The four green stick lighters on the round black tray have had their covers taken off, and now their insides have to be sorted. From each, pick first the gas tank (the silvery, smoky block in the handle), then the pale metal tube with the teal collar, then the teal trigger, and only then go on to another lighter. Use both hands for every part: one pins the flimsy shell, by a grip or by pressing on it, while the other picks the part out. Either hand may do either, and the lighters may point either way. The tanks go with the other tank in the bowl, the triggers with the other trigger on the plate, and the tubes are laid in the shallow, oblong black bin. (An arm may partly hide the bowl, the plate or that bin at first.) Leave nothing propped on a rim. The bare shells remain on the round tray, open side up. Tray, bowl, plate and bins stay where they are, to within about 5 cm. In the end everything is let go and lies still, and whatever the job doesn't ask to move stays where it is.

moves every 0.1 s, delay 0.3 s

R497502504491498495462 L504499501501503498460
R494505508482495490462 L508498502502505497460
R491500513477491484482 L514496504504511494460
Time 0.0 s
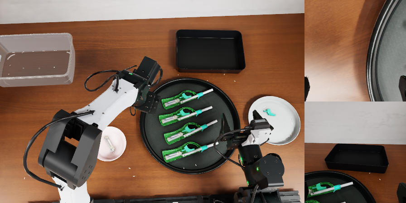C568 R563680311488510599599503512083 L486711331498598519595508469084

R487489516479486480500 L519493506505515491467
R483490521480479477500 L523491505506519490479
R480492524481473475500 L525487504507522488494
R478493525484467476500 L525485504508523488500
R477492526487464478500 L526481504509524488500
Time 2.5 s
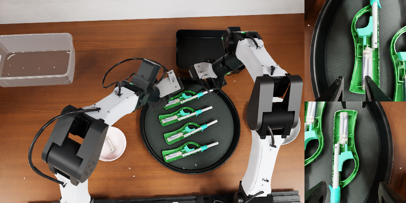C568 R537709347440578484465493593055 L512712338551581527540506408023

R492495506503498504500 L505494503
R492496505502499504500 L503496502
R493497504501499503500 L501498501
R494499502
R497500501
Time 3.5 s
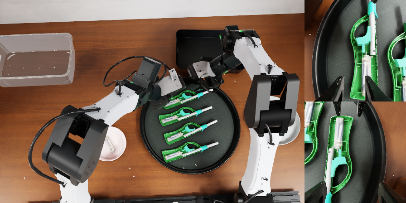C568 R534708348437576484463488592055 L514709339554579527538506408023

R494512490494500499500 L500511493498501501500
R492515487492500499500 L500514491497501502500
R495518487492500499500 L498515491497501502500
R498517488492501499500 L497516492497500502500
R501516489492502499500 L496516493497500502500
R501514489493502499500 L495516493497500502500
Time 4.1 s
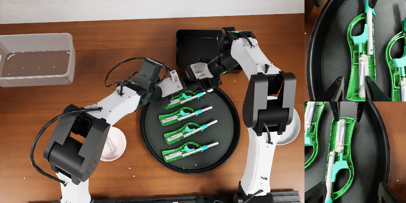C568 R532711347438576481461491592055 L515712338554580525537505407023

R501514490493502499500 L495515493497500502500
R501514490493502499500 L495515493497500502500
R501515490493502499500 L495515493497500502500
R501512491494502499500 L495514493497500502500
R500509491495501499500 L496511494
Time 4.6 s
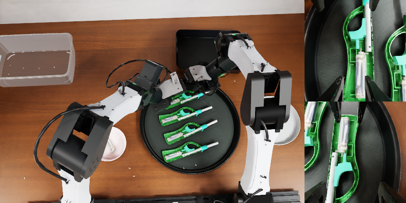C568 R532715346438575478461495592055 L515715337553582523537503407023

R500507492496501499500 L496508495
R501506492496501499500 L496507495
R501506492496501499500 L496506495
R501506492496501499500 L496506495
R500505494497501499500 L496506495
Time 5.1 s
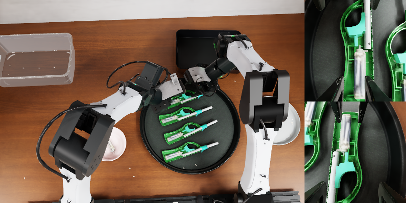C568 R532716345438575476461497592055 L515716337552582522537502407023

R500503496 L496506495
R500502498 L497504497
L499502499
hold
hold
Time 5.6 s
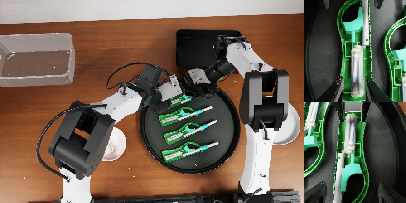C568 R532718343438574474462501593055 L514718335551583521537501407023

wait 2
R500503500499500500500 L499503500
R501505499 L498505500499500501500
R500508498498500500500 L498508499
R500510498497500500500 L498508499498500501500
R500510498497500500500 L498506500
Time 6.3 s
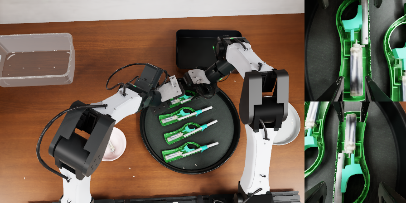C568 R532718343438574474462501593055 L514719335552583521537501407023

R500509499 L498505500498499501500
R500507500498500500500 L499505500
R500505501 L499504500
R500503501 L499503501
R500500502 L499503501
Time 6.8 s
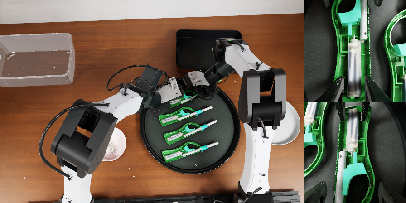C568 R532722342439574472462504593055 L513721334551584519536500407023

R500499503 L499503501
R500499503 L499502501
R500499503 L499503501
R499499503 L499502501
R500498503 L499502501
R500498502 L499502501
R500499502
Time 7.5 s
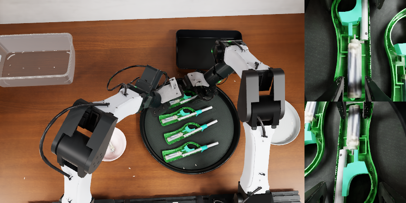C568 R532723342439573471462505593055 L513721334551584519536500407023

hold
hold
hold
hold
hold
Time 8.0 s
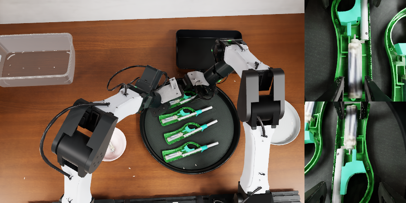C568 R532722343439574471462505593055 L513722335551584519536499407023

hold
hold
R500499500500500500483 L499500500500500500485
R500499500500500500483 L499500500500500500485
R500499500500500500492 L500500499500500500494
L500500499500500500495
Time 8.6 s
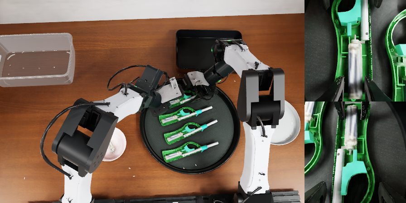C568 R532722343439574471462505593046 L514722335550584519537499407015

L500500499500500500495
L499500500500500500495
R500499500500500500506 L498495499
L498491499502500499490
L496480498504499498490
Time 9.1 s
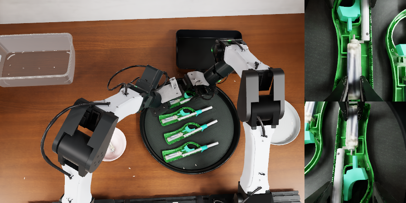C568 R532722343439574471462505593042 L514722335551584519537499407013

L494470495505499497490
L478459483501487498490
L464450474497476498490
R504502504 L448450464492461498490
R506502503 L441455461490450497490
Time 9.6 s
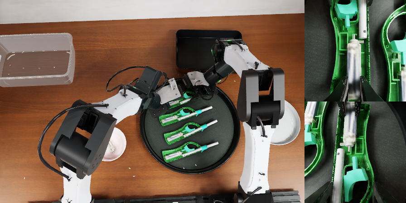C568 R531722341438572470462506592042 L512719332550584520539499408013

R505502502 L437462458490442495490
R503501501 L435466458491437493490
L436471460496436489490
L438473462501436486490
L442482464505441483490
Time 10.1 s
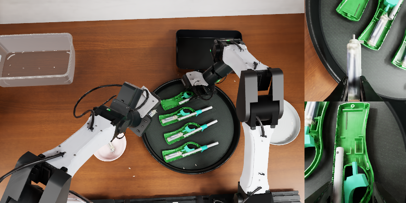C568 R532722342439574471462505592042 L488705310534589529583486445013

L446488468508445481490
L453507473503450486490
L458521477497454490490
L471529488487463500490
L482528496480472507490
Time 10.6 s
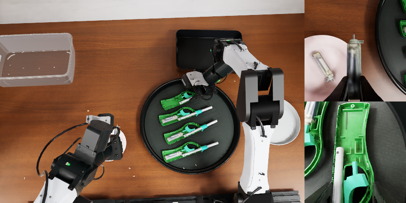C568 R532722342439574471462505592042 L466699292521583552595470511013

L491526502477480511490
L498517509481486512490
L502509513489492509490
L502505512494496507490
L502498511500498503490
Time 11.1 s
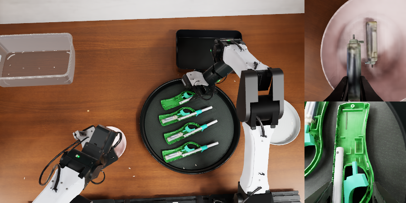C568 R532722342439574471462505592042 L458715285494598521586494551013

L502493511504499501490
L503491511506500500490
L503491511506500500490
L503491511506500500490
L503491511506500499490
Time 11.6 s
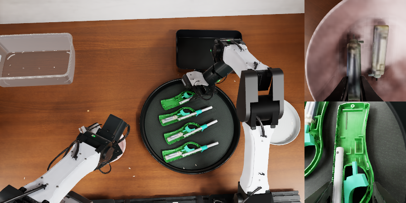C568 R532722342439574471462505592042 L458719286488599511584504554013

L502492509505500499490
L501493506504501499490
L501495504
L501497502
hold
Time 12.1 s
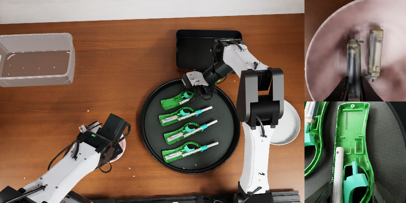C568 R532722342439574471462505592042 L458717288488598514584502555013

hold
hold
R500500500500500500514 L500500500500500500514
R500499500500500500510 L500500500500500500511
R500495500501500500500 L500492500505500497508
R500491500502500500500 L500485500511500495500
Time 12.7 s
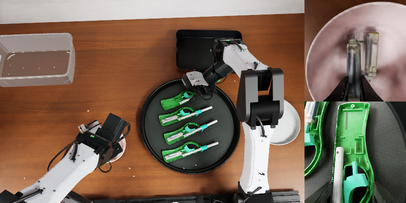C568 R532722342439574471462505592050 L458716288488598516584501555019

R501483500504500500500 L505475503518501488500
R503475500506501500500 L507474500521501485500
R511471502510501495500 L524482512513504484500
R518469503513501489500 L541489524503508484500
R524474503514500484500 L553502531494511485500
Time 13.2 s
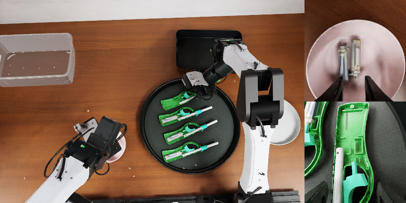C568 R532722342439574471462504592052 L460706292499592538583479552024

R527481500513500480500 L561502538493512483500
R529487499511501478500 L562504538494513481500
R530490498510502477500 L562506536494513481500
R532490499510503477500 L562508535495514480500
R533490499510503477500 L564508535496515480500
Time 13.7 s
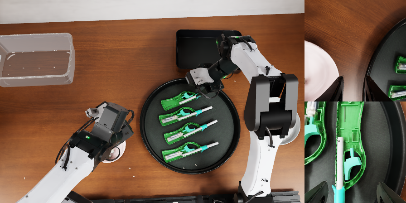C568 R538713345450585486462493592052 L478703309521588542581460543024

R529496498507503481500 L564510535497516480500
R525503497503503485500 L565512535497516481500
R516507495500502489500 L557519529496515484500
R510508495498501492500 L549525523495513488500
R507506494498500495500 L531529509493510493500
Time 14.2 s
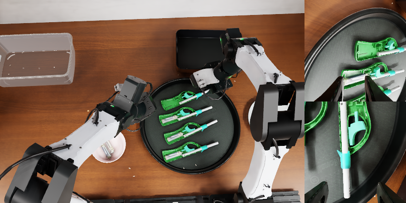C568 R547713347469595497464492593052 L503705329547580538575441531024

R505506494498500496500 L518528500492507496500
R504505494498500496500 L509519496494505497500
R504505494498500496500 L507511497497504497500
R504505494498500496500 L505506497498503497500
R504505494498500497500 L505506497498503498500
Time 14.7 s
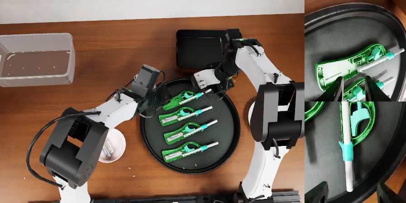C568 R549713347472596497465493593052 L514714335556578529573438528024

R504505494498500497500 L504507497498503498500
R502504495 L504506497498503498500
R501502497 L503506497498502498500
L502504498
L500502499
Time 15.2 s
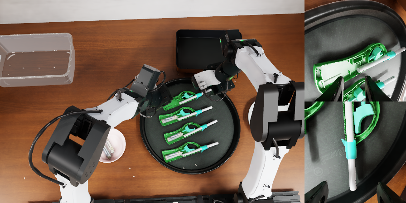C568 R550714346475597496465495594052 L515715335557577528573437527024

L499502499
L499502500
L498502500
L498502500
hold
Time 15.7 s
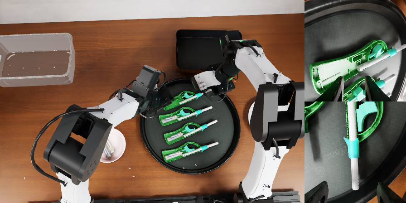C568 R550715346476597496465495594052 L515715335559577526572436527024

hold
R497505501500497500472 L498508498498499502476
R495509501499495500472 L497513496496499502476
R494512500498494500487 L496515496496499502494
R494512501498494500500 L497514498496498502500
R493508503500494501500 L498512498497499502500
R493505505501495501500 L498511499497499502500
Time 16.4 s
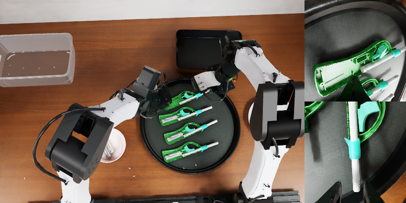C568 R550717345476597493465498593024 L515718334558578524573437528000

R492503506501495501500 L499508500498499501500
R492504506501496501500 L498506500498498501500
R491505507501496501500 L498506500
R492502508502496501500 L498505500498498501500
R492499509503496501500 L498505499
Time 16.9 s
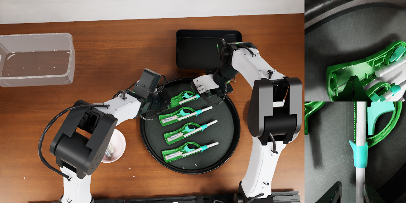C568 R550721343476597489463501593024 L515722333556580521574440530000

R493496510503496501500 L498504499
R493495509503496501500 L498504499
R493496510504497501500 L498504499
R494496509503497501500 L498504499
R495497506503497501500 L498504499
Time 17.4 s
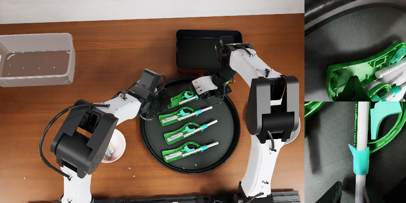C568 R550723343477596488462502592024 L515723333556580522574439530000

R497498505 L498504499
R498499501 L497504499
L498504499
L498504499
L498504499
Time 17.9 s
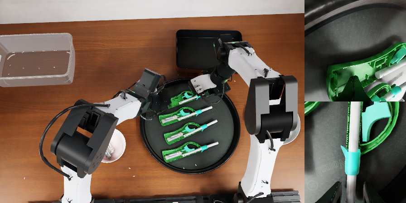C568 R548722345477597489459500591024 L515723333556580521573440531000

L498503499
L498503499
L499503499
L499503499
L499503499
L499503499
L499503499
L499503499
L499503499
R500499500500500500481 L499503498
R500499500500500500481 L499503498
R500499500500500500493 L498503499
L498503499
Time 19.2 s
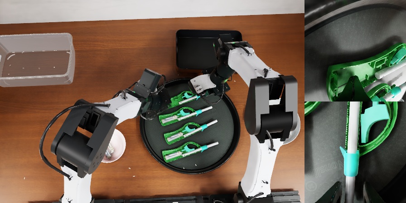C568 R548722345476597489459500591012 L515723333556580521573440532000

L499503499
L499503498
L499503498
L499503498
L499503498
L499503498
L498503499
L498503499
L499503499
L499503498
L499503498
R501495501 L498503499
R501491500502500500500 L498503498
R501483500504500500500 L499503498
R502475499506500500500 L499503498
R506463509508510501500 L499503498
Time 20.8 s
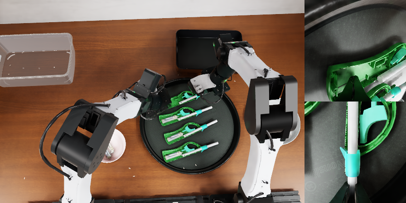C568 R548722346476596490459499591007 L515723333556580521573440532000

R511457517509520501500 L499503498
R520465538506536503500 L499502499
R526471558504549505500 L498503499
R533484569501558509500 L499502499
R533506567495562512500 L499502499
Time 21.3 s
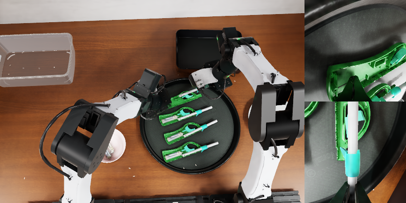C568 R548710351474597503470489595007 L515723333556580521573440532000

R527532555489558514500 L499502499
R522544547487553515500 L499502499
R515546528487540512500 L499502499
R510543514488529510500 L499502499
R506532504491518507500 L499502499
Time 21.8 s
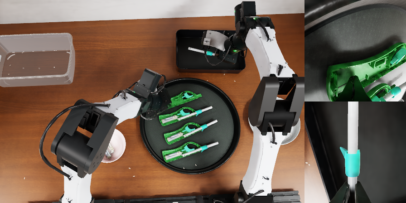C568 R559708380475594524538487592007 L515723333556580521573440532000

R504524502494511505500 L499502499
R505515501496507504500 L499502499
R505511501497505503500 L499502499
R505509501498504503500 L499502498
R505510499497503503500 L499502499
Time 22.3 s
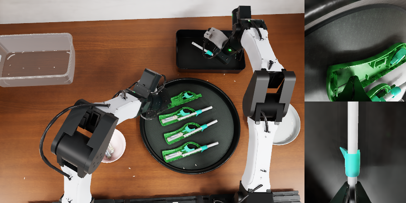C568 R560719383474594521558498582007 L515723333556580521573440532000

R505511498497503503500 L499502498
R505511498497503503500 L499502498
R505510498497503502500 L499503498
R503506498 L499503498
R501502499 L499503498
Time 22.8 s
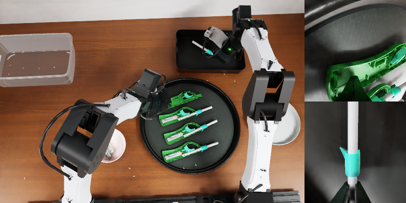C568 R561720383473594520560500580007 L515723333556580521573440532000

L499503498
L499503498
L498503498
L498503499
R500499500501500500516 L498503499
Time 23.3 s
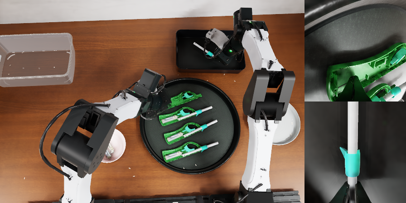C568 R562722383473594520561501579007 L515723333556580521573440532000

R500498500501499500516 L499503498
R500491500502499500510 L499503498
R500483499503500499500 L499503498
R496466493504504500500 L499503498
R491449488505508500500 L499503498
R478440473503515501500 L498503498
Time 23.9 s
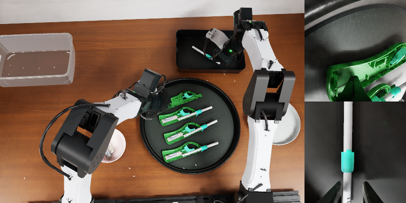C568 R562722383472594520561501579022 L515723333556580521573440532000

R466442459500520501500 L498503499
R453462444495522501500 L499503498
R448480438491524501500 L499503498
R452495435490525501500 L499503498
R456501436490526500500 L498503498
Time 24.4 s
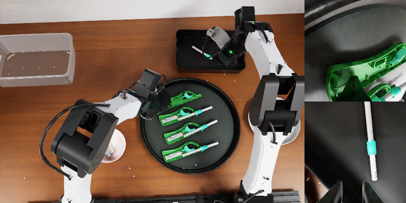C568 R553706370473594523573504568022 L515723333556580521573440532000

R462507446492521498500 L498503499
R466511456493517497500 L499503498
R479516475494511496500 L499503498
R490517488495507495500 L499503498
R498511498498504496500 L499503499
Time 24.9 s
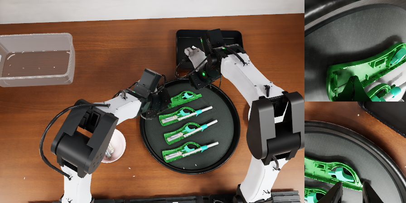C568 R532709345475596514586515548022 L515723333556580521573440532000

R501510499499502496500 L498503499
R500506500500501496500 L498503499
R500503500501500496500 L499503498
R500503500501500496500 L499503498
R499503500501499496500 L499503498
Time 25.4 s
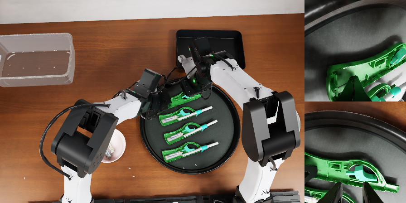C568 R530712342477597510589517542022 L515723333556580521573440532000

R500503500501499497500 L499503498
R501502501 L499503498
L498503499
L498503499
L499503498
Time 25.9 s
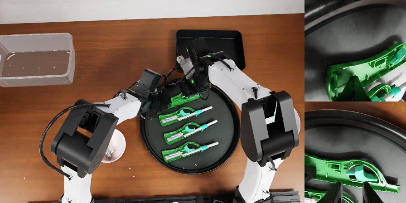C568 R530713342480597511590514542022 L515723333556580521573440532000

L499503498
L499503498
R502506502500497500500 L499503498
R504511503499495499500 L498503498
R505512503499494498500 L498503499
R504510504499495499500 L499503499
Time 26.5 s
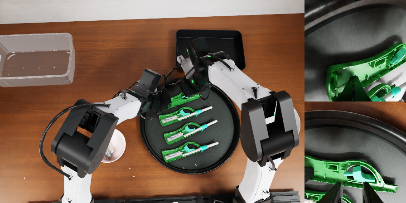C568 R530713343480597512590513542022 L515723333556580521573440532000

R502505506500497500500 L499503498
R501504507500498500500 L499502498
R501502507 L498503498
R501503507 L498503499
R500503506500499500500 L499502499
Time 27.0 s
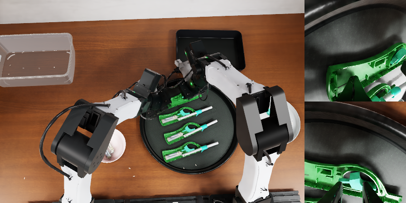C568 R530719342482598507588513546022 L515723333556580521573440532000

R500502506 L499503498
R501501505 L499502499
R502501502 L498503499
R502501502 L498502499
R502501502 L499502498
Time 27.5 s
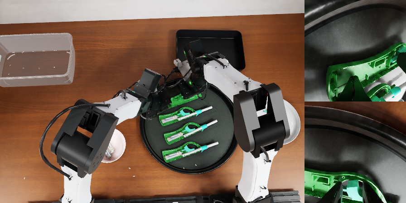C568 R530720344482598507588513546023 L515723333556580521573440532000

R502501502 L499502498
R502501501 L499502499
R502501501 L499502499
L499502499
L499502499
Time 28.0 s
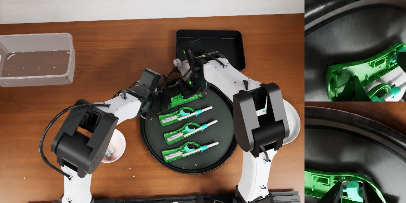C568 R530720344482598507587513547023 L515723333556580521573440532000

L499502499
L499502499
L499502499
L499502499
R500501500500500500484 L498503498
R500500500500500500484 L498504498
R501501500500500499492 L498504498
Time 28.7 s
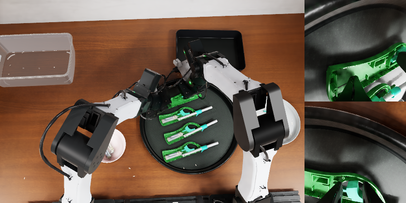C568 R529720344482598506587513548019 L515723333556580521573440532000

R501502499 L498504498
R501502499 L498504497
R501502499 L498504497
R501502499 L498504497
R501502499 L498504497
R501502499 L498504497
R501502499 L498504497
R501502499 L498504497
R501502499 L498504497
R501501499 L498504498
R501501499 L498504497
R501501499 L498504497
R501497499 L498504497
R501492499501500500490 L498504497
R501482499504500501490 L498504497
R502472498506501502490 L498504497
